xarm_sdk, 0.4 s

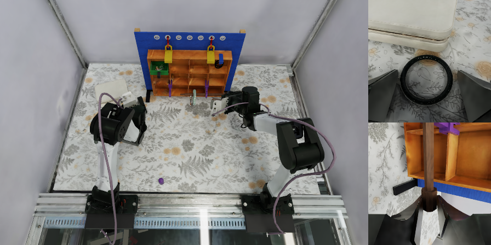R 465 -179 115, 74 49 -46, 52 0 85, 21. L 458 300 17, 85 49 -19, 50 -87 0, 92. Camera -176 25 981, 50 0 -87, 0 -100 0
right.set_servo_cartesian([464.6, -179.1, 114.6, 118.2, -15.0, 115.6])
right.set_gripper_position(190)
left.set_servo_cartesian([458.2, 300.3, 17.3, 179.9, -79.0, 29.8])
left.set_gripper_position(845)

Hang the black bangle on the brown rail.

right.set_servo_cartesian([464.4, -179.1, 114.4, 118.2, -14.9, 115.7])
right.set_gripper_position(81)
left.set_servo_cartesian([455.2, 301.2, 12.4, 183.0, -78.7, 26.7])
left.set_gripper_position(596)
